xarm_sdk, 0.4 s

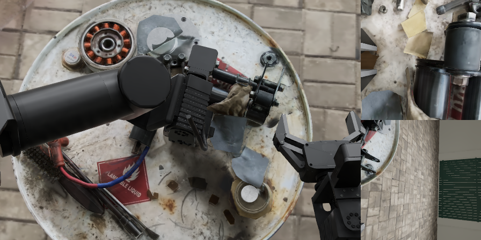R 467 -226 159, 95 15 -27, 15 -99 -2, 107. L 432 -17 13, 0 0 -100, -14 -99 0, 26. Camera 211 -27 933, 27 3 -96, 11 -99 0
right.set_servo_cartesian([466.7, -225.9, 158.9, -175.3, -74.3, 4.3])
right.set_gripper_position(850)
left.set_servo_cartesian([431.9, -16.9, 12.8, -180.0, 0.3, -8.2])
left.set_gripper_position(211)

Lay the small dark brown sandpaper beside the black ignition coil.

left.set_servo_cartesian([431.9, -17.1, 15.5, -180.0, 0.4, -8.3])
left.set_gripper_position(103)
